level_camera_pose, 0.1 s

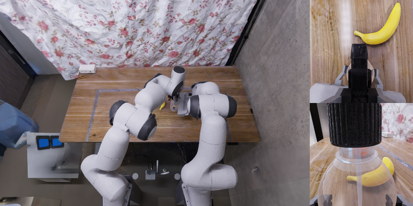R 125 1184 724, -91 38 15, 16 0 99, 58. L 123 1068 724, 0 100 0, 4 0 100, 16. Camera 1248, -2 85 53, 100 2 0
R531796431409538515516500599058 L531767431500600500504500600016

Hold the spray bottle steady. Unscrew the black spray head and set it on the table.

R531796431409538515516500599017 L531765431500600499503501600000
